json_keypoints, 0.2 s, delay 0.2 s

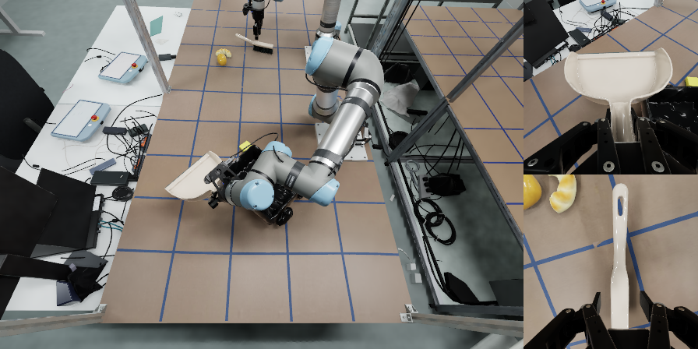R 463 -435 107, 0 0 -100, -26 -96 0, 60. L 589 790 251, 45 -38 -81, -64 -77 0, 30. Camera 453 1132 999, -3 -48 -87, -100 -1 3
{"right": {"points": [463.6, -435.1, 227.4, 474.0, -396.1, 107.4, 452.8, -473.8, 107.4]}, "left": {"points": [534.7, 835.9, 347.5, 572.9, 771.1, 250.7, 604.8, 809.4, 250.5]}}

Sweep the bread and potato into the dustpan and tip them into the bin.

{"right": {"points": [463.8, -436.3, 184.1, 474.2, -397.4, 64.2, 452.9, -474.6, 64.1]}, "left": {"points": [534.7, 835.8, 347.6, 582.5, 782.5, 250.7, 595.3, 797.9, 250.7]}}
